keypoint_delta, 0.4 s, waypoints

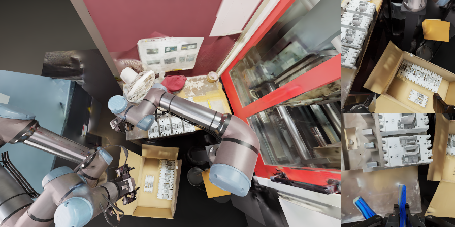R -176 781 200, 0 100 0, 4 0 -100, 10. L -118 682 -106, 34 93 13, 35 0 -94, 88. Camera 974, 8 94 33, 100 -8 0

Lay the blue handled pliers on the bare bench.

R493503494500501489500501509 L500500500
